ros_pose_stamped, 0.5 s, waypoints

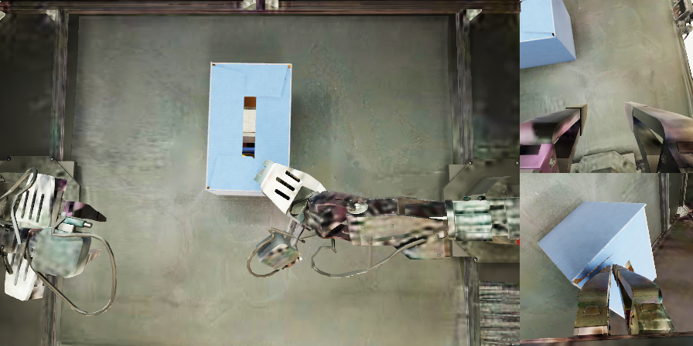R 51 -10 174, 32 55 -77, 38 67 64, 0. L -44 235 259, -7 -47 -88, -98 17 -1, 39. Camera -11 -10 848, 10 1 -99, 1 -100 -1
right_pose: {position: {x: 0.0511, y: -0.0104, z: 0.1741}, orientation: {x: 0.239, y: 0.910, z: 0.326, w: 0.090}}
right_gripper: {position: 0.0000}
left_pose: {position: {x: -0.0440, y: 0.2346, z: 0.2590}, orientation: {x: 0.623, y: -0.744, z: 0.160, w: 0.184}}
left_gripper: {position: 0.0393}

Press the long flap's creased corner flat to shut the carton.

right_pose: {position: {x: 0.0485, y: -0.0074, z: 0.2118}, orientation: {x: 0.237, y: 0.910, z: 0.327, w: 0.088}}
left_pose: {position: {x: -0.0440, y: 0.2347, z: 0.2589}, orientation: {x: 0.622, y: -0.744, z: 0.160, w: 0.184}}
left_gripper: {position: 0.0396}
